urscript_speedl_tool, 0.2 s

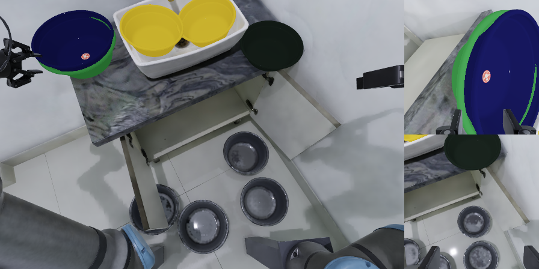R 340 348 251, -6 89 46, 99 1 11, 88. L -540 576 487, 21 74 65, 25 -68 69, 47. Camera 752, 0 93 38, 100 0 0

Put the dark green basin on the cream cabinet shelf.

speedl(in_tool([0.077, -0.027, 0.078, 0.04, 0.03, 0.31]), a=5) # right
rq_move(0) # right
speedl(in_tool([0.002, -0.001, -0.001, 0.00, 0.00, 0.00]), a=5) # left
rq_move(116) # left
